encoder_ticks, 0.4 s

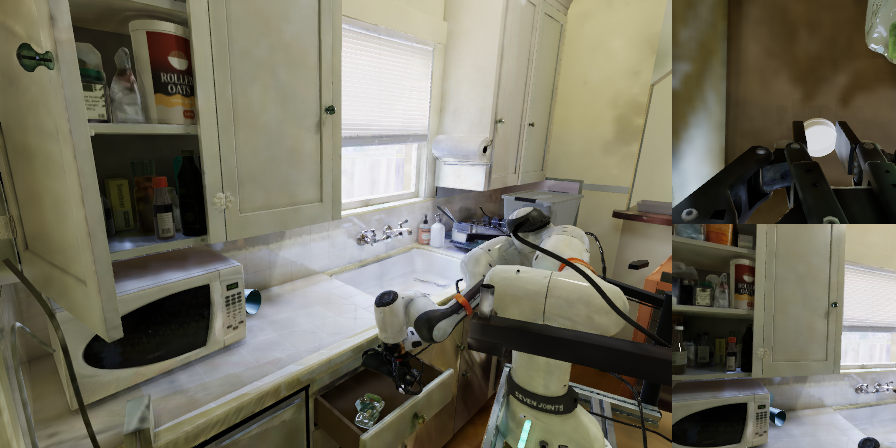R joints 85 -77 -118 -143 -111 103 148, 351 -116 -139, -10 -23 -97, 99 -13 -7, 28. Camera 1 806 632, 53 -81 -24, -84 -55 0
3018,1171,708,418,784,3222,3730,28

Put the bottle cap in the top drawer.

3033,1148,684,446,765,3222,3729,0
